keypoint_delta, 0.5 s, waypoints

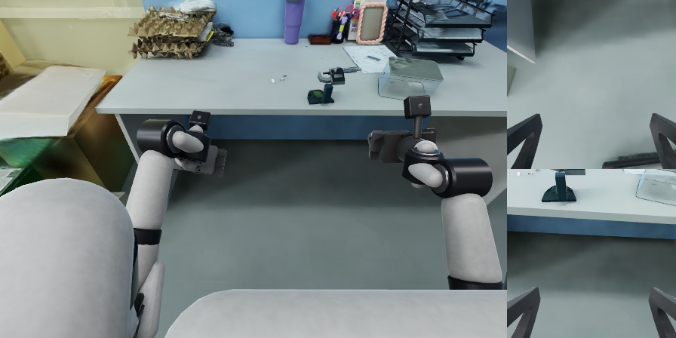R 335 390 491, 3 39 92, 100 -5 -1, 89. L -136 458 470, 4 81 58, 99 6 -15, 89. Base. Camera 488, 0 71 70, 100 1 0

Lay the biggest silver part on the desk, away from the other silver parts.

R501403486496476505488485508 L519408490507503485508512490 B500500500
